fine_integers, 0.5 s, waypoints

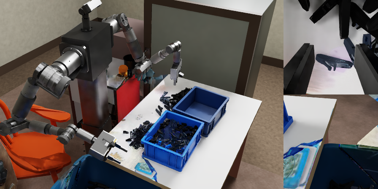R 380 -422 154, 94 -1 -33, -1 -100 0, 80. L 447 399 134, 1 4 -100, 1 -100 -4, 29. Camera 874 -1473 1332, -28 78 -56, 94 34 0
37976,-42184,15398,25580,-67,18107,8000,44742,39908,13449,-30990,-163,-83,2932

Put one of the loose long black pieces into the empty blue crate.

38120,-42247,15620,25580,-67,18107,8000,38856,30545,6831,-28869,1159,-248,2228
